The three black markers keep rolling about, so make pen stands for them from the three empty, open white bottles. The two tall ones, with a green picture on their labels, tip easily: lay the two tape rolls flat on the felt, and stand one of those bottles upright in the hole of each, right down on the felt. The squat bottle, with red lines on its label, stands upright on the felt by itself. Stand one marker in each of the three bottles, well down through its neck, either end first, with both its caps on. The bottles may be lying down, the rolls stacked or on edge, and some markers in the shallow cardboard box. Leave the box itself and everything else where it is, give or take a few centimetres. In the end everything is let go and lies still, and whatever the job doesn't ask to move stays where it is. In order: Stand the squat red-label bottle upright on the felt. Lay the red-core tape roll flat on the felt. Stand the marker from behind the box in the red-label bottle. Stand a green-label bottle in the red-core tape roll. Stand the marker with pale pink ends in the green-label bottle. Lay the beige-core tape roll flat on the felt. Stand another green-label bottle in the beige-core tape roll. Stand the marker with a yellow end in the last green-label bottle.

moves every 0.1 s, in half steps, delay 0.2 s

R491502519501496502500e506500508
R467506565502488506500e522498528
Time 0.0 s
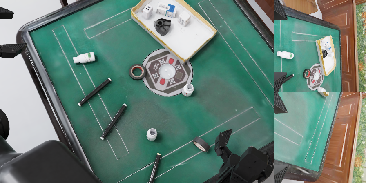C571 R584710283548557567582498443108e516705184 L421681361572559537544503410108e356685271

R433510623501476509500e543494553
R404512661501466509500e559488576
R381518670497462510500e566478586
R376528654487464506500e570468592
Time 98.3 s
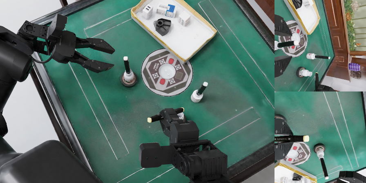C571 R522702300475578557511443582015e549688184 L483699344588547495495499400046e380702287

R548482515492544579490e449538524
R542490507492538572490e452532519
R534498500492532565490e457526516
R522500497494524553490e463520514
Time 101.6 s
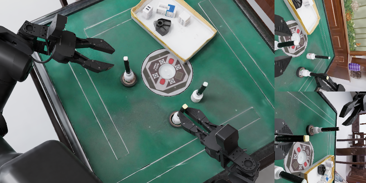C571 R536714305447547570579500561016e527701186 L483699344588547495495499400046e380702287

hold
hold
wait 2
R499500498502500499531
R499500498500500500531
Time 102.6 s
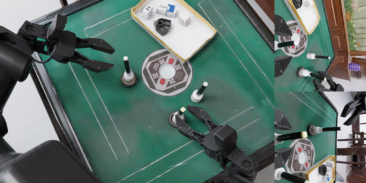C571 R535715304447547570579500561044e528701185 L483699344588547495495499400046e380702287

R528422473
R528424473
R528424473
R528422473
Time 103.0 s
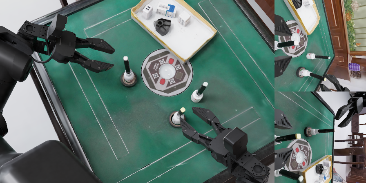C571 R539703299446547570579501561046e532699184 L483699344588547495495499400046e380702287

R518452484
R510482497
hold
hold
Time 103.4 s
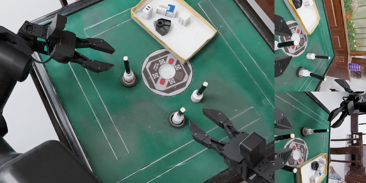C571 R542693296446547570579500561046e537697184 L483699344588547495495499400046e380702287

hold
hold
hold
hold
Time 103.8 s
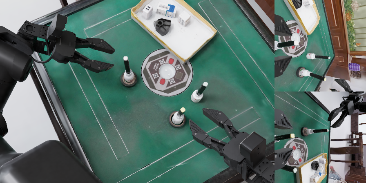C571 R542693296447547570579500561046e537697184 L483699344588547495495499400046e380702287

hold
hold
hold
hold
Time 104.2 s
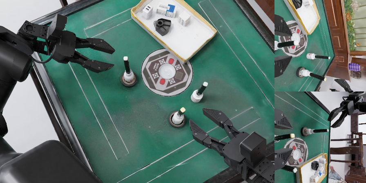C571 R542693296446547570579500561046e537697184 L483699344588547495495499400046e380702287

hold
hold
hold
hold
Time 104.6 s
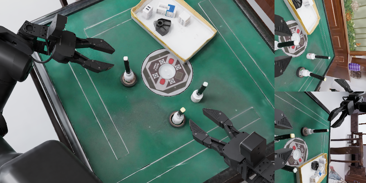C571 R542693296446547570579500561046e537697184 L483699344588547495495499400046e380702287

done
